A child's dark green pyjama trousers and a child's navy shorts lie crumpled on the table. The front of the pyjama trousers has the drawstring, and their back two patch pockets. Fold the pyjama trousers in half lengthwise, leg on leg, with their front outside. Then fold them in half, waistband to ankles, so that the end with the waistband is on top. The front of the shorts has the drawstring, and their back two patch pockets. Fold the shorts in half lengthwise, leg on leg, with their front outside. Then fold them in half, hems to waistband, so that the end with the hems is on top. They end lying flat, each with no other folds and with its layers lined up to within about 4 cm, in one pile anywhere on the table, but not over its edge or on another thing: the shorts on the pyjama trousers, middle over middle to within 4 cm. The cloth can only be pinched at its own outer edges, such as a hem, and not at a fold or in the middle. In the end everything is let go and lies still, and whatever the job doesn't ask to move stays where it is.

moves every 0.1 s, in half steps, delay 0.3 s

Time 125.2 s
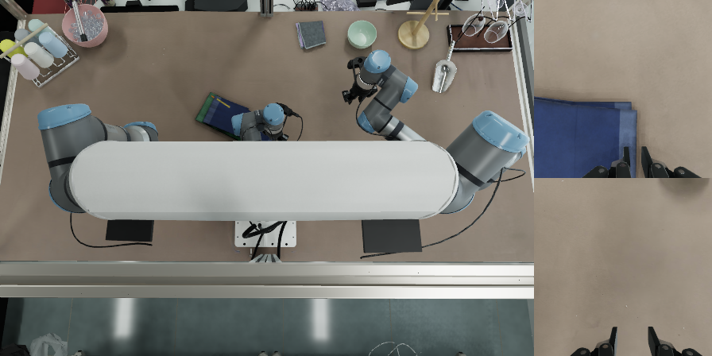C579 R587841399500600500598500520042 L503877371501600502590500456026

hold
hold
hold
hold
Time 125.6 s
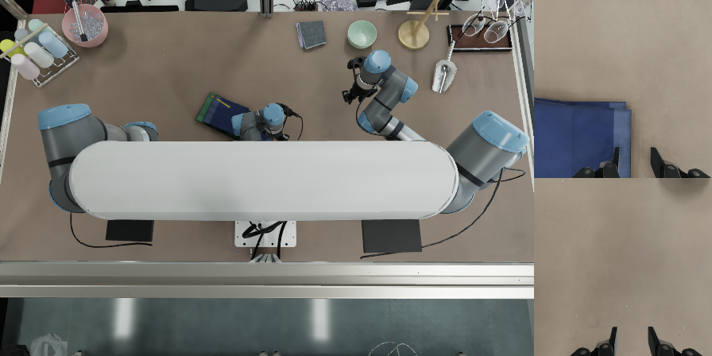C579 R587841399500600500598500520042 L503878371501600502590500456042

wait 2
L502488500
L502476500
L502476500
L502478502
L502484502
L502488504
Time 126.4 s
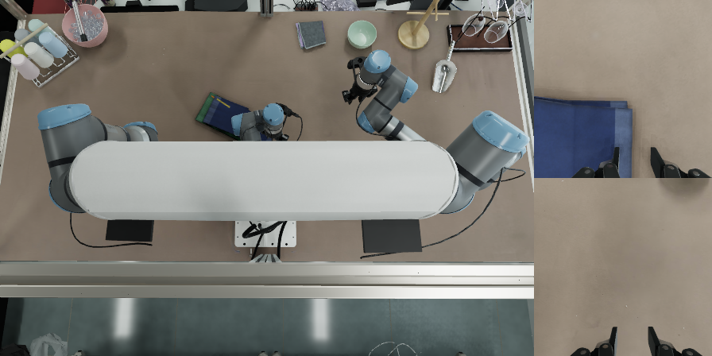C579 R587841399500600500598500520042 L502877371500600502590501456042

L502492502
L502496502
hold
hold
